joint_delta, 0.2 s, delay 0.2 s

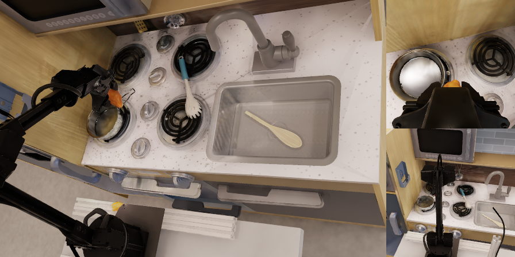R joints 7 10 28 45 41 -101, 323 108 157, 23 48 -85, 95 -28 10, 31. Camera -7 -500 767, 32 49 -81, 17 -87 -46

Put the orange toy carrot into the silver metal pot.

R595535566616443437469
